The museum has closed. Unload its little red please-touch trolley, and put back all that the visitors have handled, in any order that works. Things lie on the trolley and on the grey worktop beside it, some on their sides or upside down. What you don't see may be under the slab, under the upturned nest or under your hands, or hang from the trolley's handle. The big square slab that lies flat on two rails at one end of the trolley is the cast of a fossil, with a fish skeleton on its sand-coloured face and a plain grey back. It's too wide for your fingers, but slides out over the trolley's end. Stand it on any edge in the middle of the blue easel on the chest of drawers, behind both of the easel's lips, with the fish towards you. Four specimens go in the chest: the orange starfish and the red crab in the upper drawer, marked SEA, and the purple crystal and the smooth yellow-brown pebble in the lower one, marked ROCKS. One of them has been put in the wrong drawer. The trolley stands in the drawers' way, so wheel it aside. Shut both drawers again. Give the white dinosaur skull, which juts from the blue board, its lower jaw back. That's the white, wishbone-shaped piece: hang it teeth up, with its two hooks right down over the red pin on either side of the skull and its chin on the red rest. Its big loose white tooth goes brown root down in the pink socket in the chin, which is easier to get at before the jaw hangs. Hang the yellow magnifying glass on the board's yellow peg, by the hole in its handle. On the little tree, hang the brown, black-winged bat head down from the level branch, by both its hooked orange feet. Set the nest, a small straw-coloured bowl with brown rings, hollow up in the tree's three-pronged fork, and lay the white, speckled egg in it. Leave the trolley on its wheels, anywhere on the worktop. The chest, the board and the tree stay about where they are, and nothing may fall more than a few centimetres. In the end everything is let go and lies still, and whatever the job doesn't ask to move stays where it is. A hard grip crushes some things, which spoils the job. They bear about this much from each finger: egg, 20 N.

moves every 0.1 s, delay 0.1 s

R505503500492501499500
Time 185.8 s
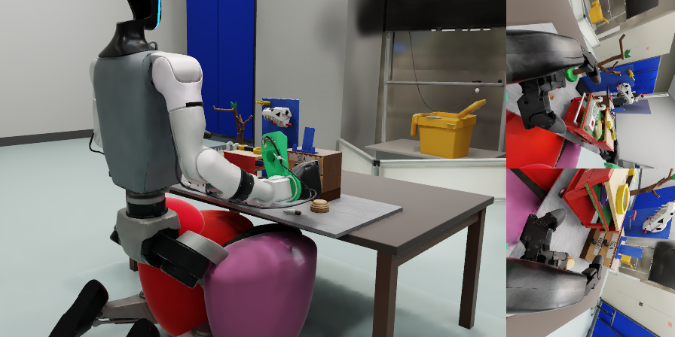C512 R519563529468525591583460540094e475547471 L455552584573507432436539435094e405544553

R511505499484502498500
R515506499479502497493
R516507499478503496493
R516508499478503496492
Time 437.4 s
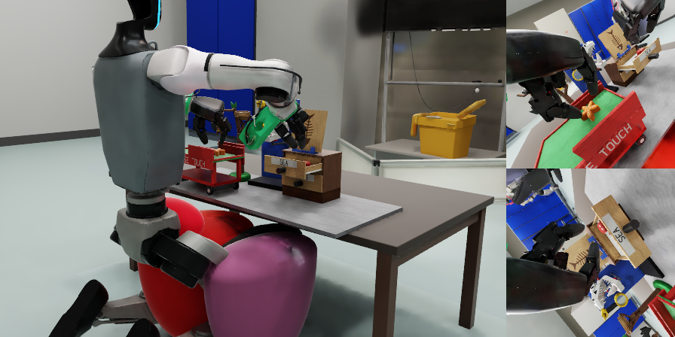C512 R526548540565574517459515590030e508505472 L469552578516594530408503539039e403506577

L501513504
L501511503
L501510503
L501509504
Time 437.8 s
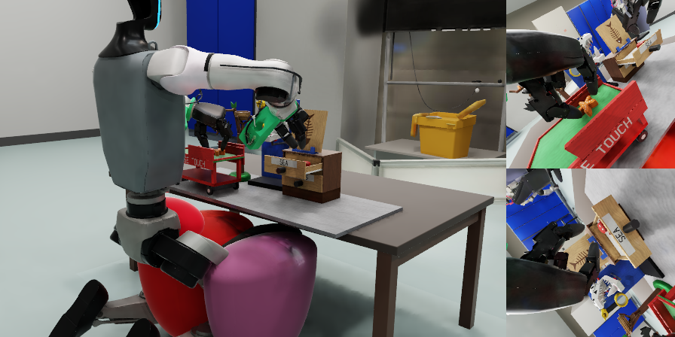C512 R526548540565574517459515590030e508505472 L469556580515594531408502539039e405508578

L501508503
L500506501
L500503500
L500502500500500501483
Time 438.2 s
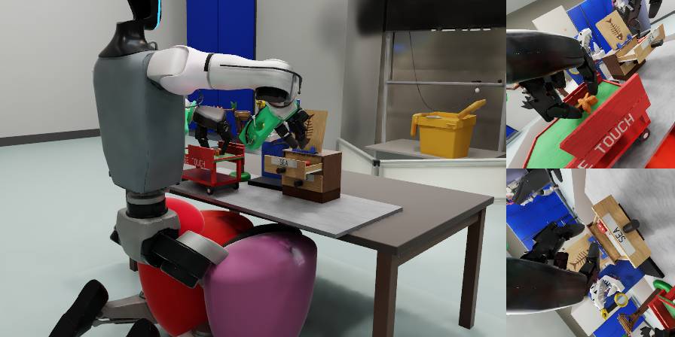C512 R526548540565574517459515590030e508505472 L469559581515594531408502539039e405509578

L500503500500500501483
L500503499500501500464
L500502500500501500471
L500501500500501500480
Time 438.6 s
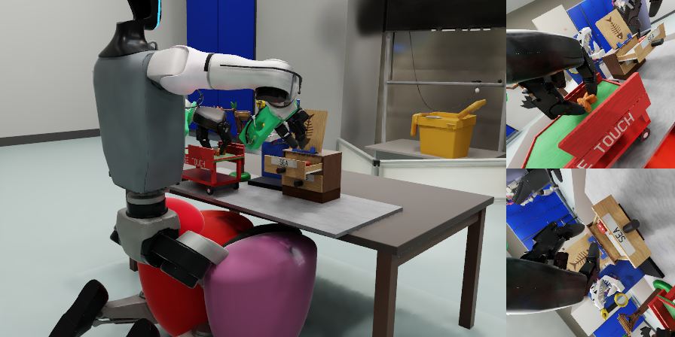C512 R526548540565574517459515590030e508505472 L469559581515594531408502539025e406509578

L500502499500500501480
L500502499500500501480
hold
hold
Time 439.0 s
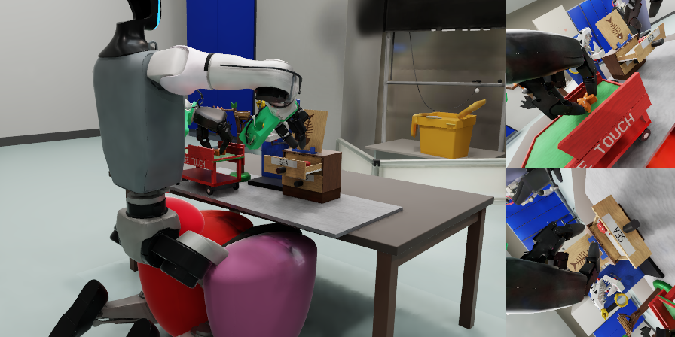C512 R526548540565574517459515590030e508505472 L470559581515594531408502539025e406509578

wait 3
L499495499
L499489499
L498479496
L499471495
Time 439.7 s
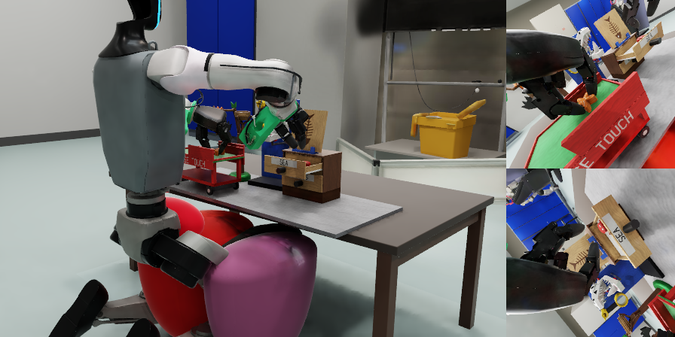C512 R526548540565574517459515590030e508505472 L469558580513594531408499539025e405508578

L501476496
L502486497
L503493499
L503494502
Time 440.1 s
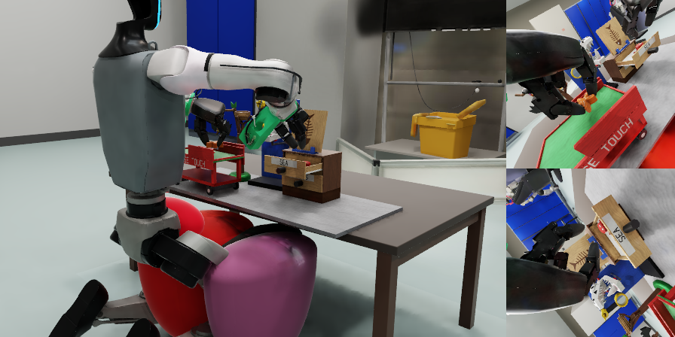C512 R526548540565574517459515590030e508505472 L468553579513594531408499540025e404505578

L502494502
L502494502
L502495502
L502497501
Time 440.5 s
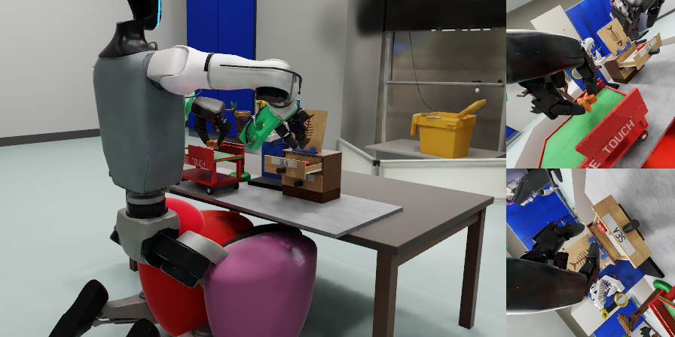C512 R526548540565574517459515590030e508505472 L468552579513594531408500539025e403505578

L501498501
hold
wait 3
R506500487 L511498490502502499490
R513500475 L522496480503504498490
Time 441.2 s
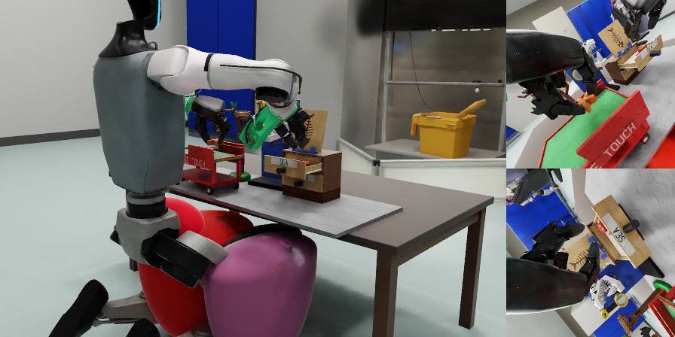C512 R526548539565574517459515590030e508505471 L469551579514594531408501539025e404506578

R515501469 L526495475504505497490
R514502469 L526497476504505498490
R516503466 L528499476504505499490
R516504466 L528500476504505499490
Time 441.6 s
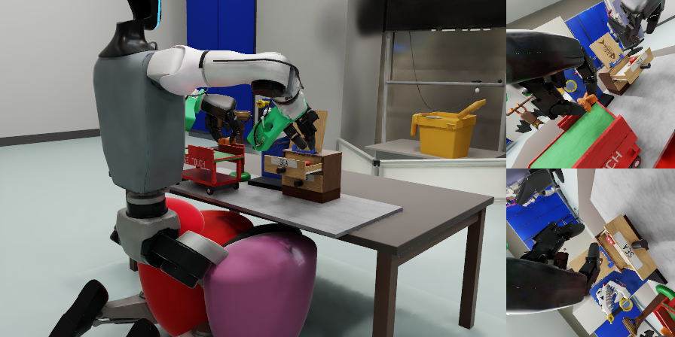C512 R531547530566573518459515590030e506502465 L479549570520593532411504545025e412509579

R515504466 L529501480504505500490
R516504465 L530501481503505501490
R516504465 L530501482503505501490
R510504476 L530502483503505501490
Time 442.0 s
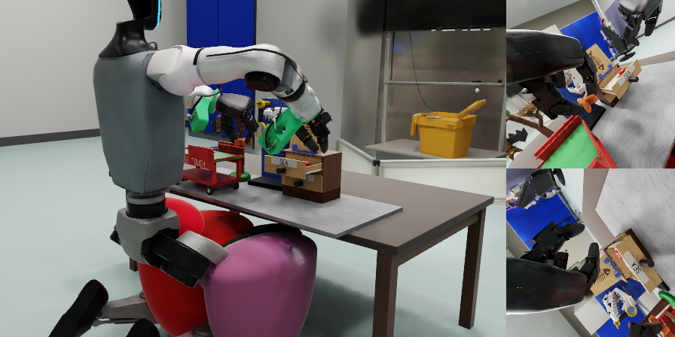C512 R537547519565574519459513590030e504499460 L490549562523592532414504551025e424512578

R504504487 L532502483503505502490
R501504494 L532501484502505502490
R501504494 L532502485502505503490e532504484
R501504494 L533502485501505503490e532503482
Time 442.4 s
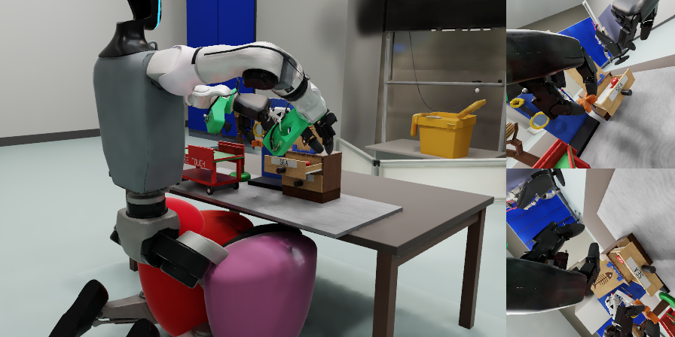C512 R539547515565574519459513590030e503498459 L501549556524591533417502556025e436513574

R500503496 L533500486501505502490
R501502497 L521498494502502501490
L516503496501502501490
L516506496
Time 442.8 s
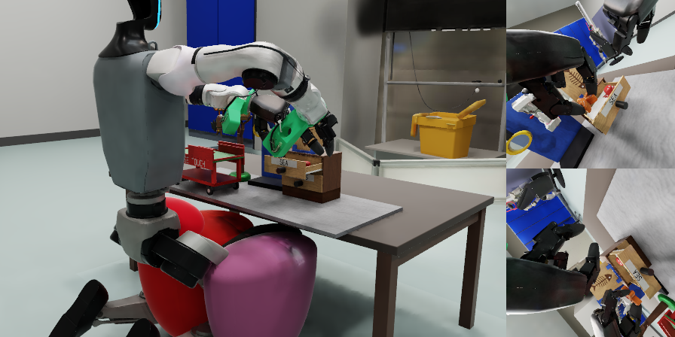C512 R539547514565574518459514590030e503498458 L511549552523592532420499560025e445514568

L518508493500503501490
L514508495
L508506499
L504507499
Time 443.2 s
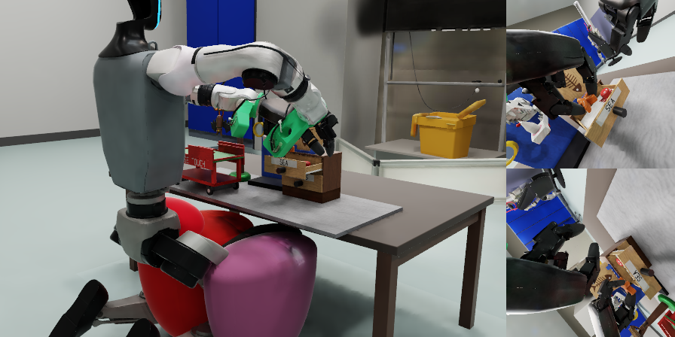C512 R539548514565574518459514590030e503498458 L516551550523592531421499561025e449514564

L502507500
L502509499
L501510499
L501511499
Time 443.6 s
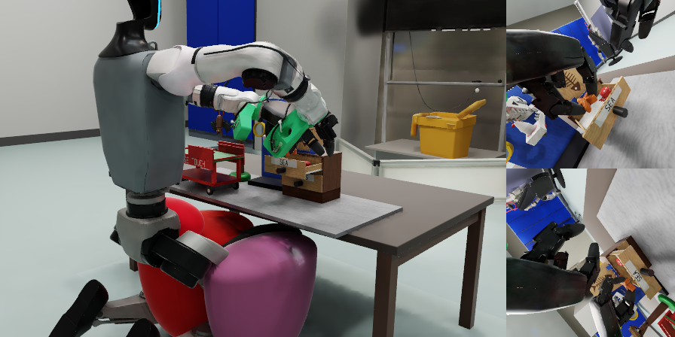C512 R539548514565574518459514590030e503498458 L517553550523592531421500561025e451514562

L501509499
L501507499
L500504498
L499503498502502501490
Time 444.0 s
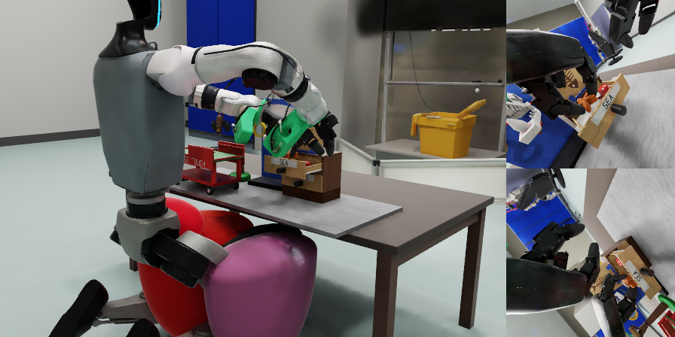C512 R539548514565574518459514590030e503498458 L518555551523592530421500561025e451515561

L499502497502502501490
L499502497502502501490
L499502498
L500501498
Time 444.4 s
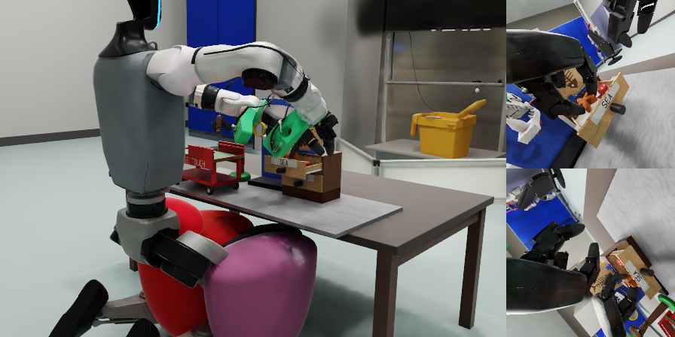C512 R539548514565574518459514590030e503498458 L518556551523592531421499561025e451515561

hold
hold
hold
hold
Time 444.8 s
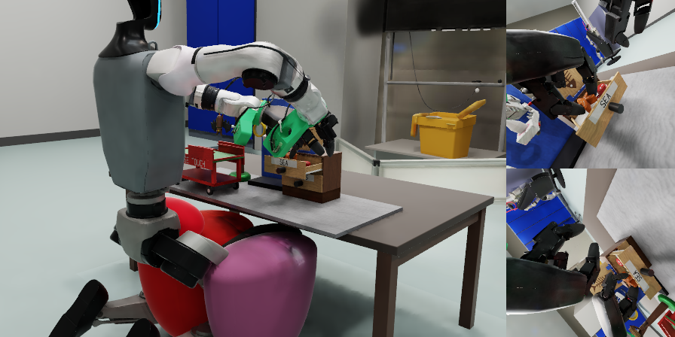C512 R539548514565574518459514590030e503498458 L517556550523592531422499562025e451515561

L500504500
L500507500
L500508500
L499509500
L499510500
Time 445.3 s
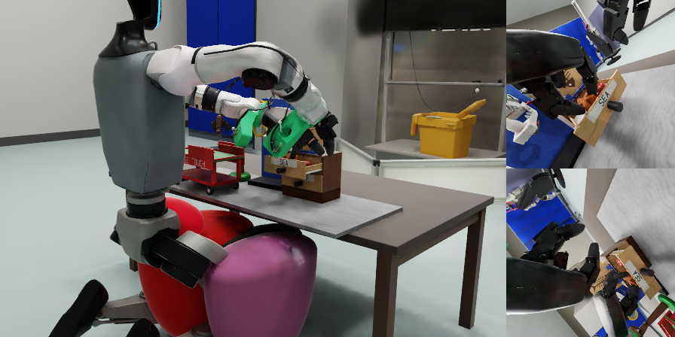C512 R539548514565574518459514590030e503498458 L518558550523592532422498562025e452516560

L499511499
L499508500
L499505500
L499503500
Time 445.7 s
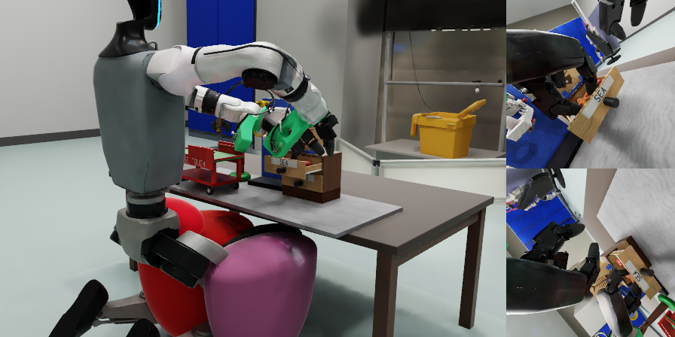C512 R539548514565574518459514590030e503498458 L518560550523592532422498562025e452517559

L499502500
L499502500
L499502499
hold
hold
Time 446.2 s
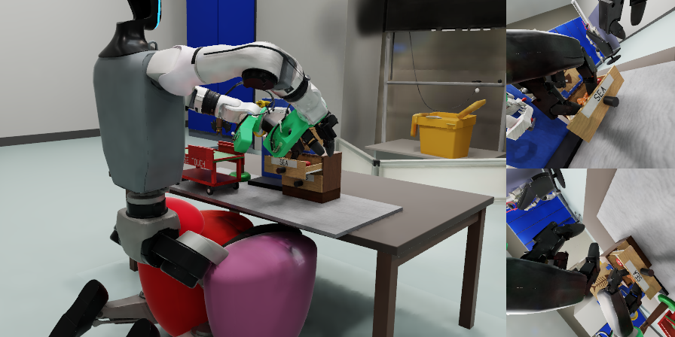C512 R539548514565574518459514590030e503498458 L517561550523592532422498562025e452517559

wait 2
L500500500500500500516
L500499500500500500516
L500499500500500500513
L500499500500500500508
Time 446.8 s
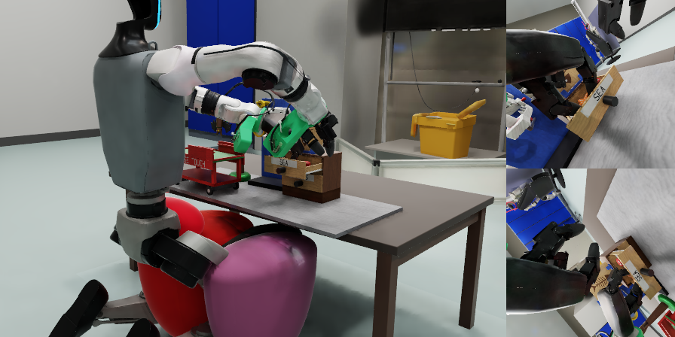C512 R539548514565574518459514590030e503498458 L517561550523592531422498562027e452517559

L496489496500500500506
L493478491500500500506
L492469486500500499505
L493465482499501498505
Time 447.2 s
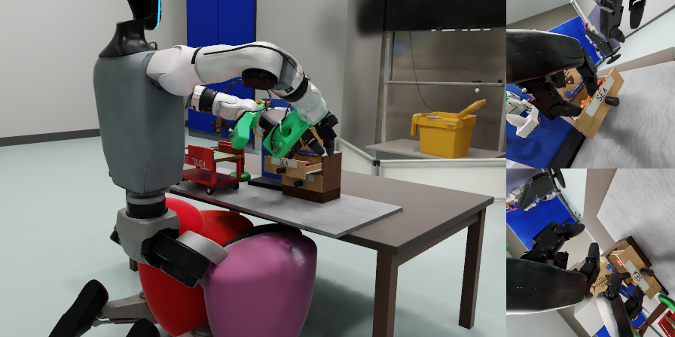C512 R539548514565574518459514590030e503498458 L515557549522592533422497562029e450516562

L496476487498500499505
L499487493498500499505
L501494497498499499505
L501495498499500499505
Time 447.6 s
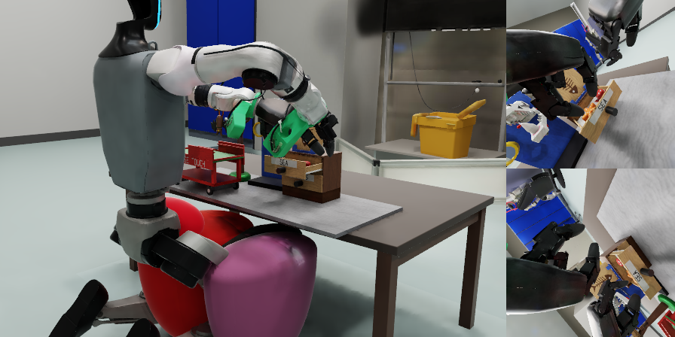C512 R539548514565574518459514590030e503498458 L514551545523592533422497563030e449514564

L501496499499500499505
L501497500499499500505
L501497500
L501498500
